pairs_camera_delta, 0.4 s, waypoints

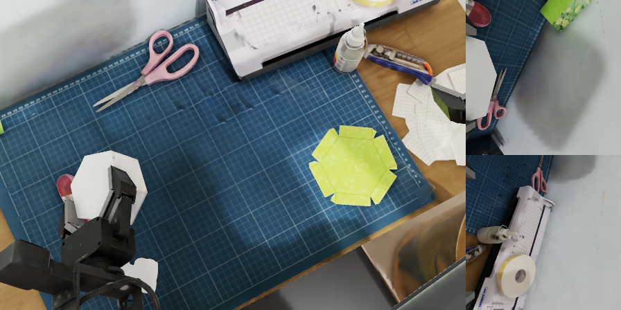R 270 -120 654, -58 -42 70, 69 -70 16, 107. L -188 43 731, -19 -78 60, 75 -51 -42, 86. Camera 836, 0 -22 -98

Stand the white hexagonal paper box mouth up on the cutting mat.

L: position x=+38 y=-15 z=-2 rotation rx=-2.7 ry=+24.1 rz=-7.6 grip=-2
